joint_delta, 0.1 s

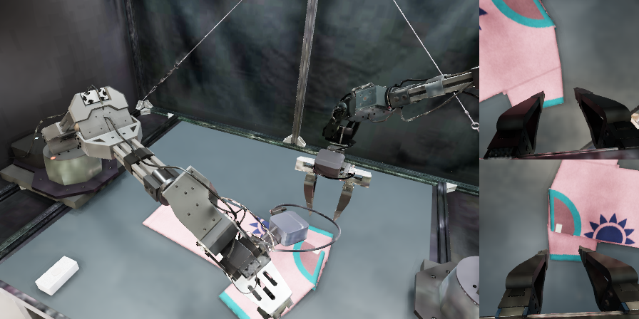R joints -29 8 27 22 72 -130, 80 -168 83, -45 -3 -89, -2 100 -2, 44. L joints -22 56 -51 26 79 -85, -146 -128 58, 33 -28 -90, -50 -86 8, 44. Camera -472 -222 588, 74 34 -57, 43 -90 2

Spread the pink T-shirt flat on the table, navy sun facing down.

R502511504498497493501 L502504490500501497501
